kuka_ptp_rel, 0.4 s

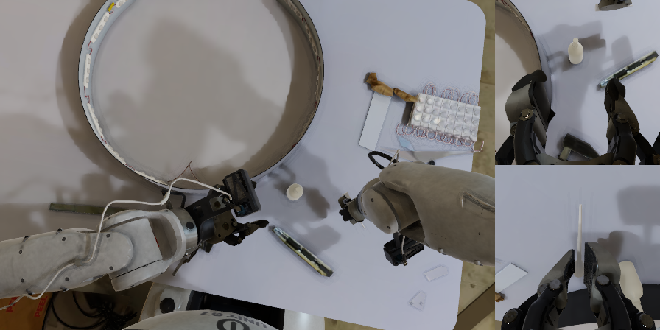R joints 36 -63 -68 -113 -150 -14 -29, 327 -201 58, 1 3 -100, -66 75 2, 9. L joints 67 -40 -31 -136 54 13 -39, 283 2 156, 45 -68 -58, -83 -55 1, 59. Camera 220 3 897, 18 3 -98, 19 -98 0

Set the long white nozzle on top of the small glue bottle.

R: PTP_REL {A1 -0.76, A2 4.64, A3 1.93, A4 5.98, A5 9.23, A6 6.58, A7 -6.22}
R: GRIP(0.0)
L: GRIP(60.0)
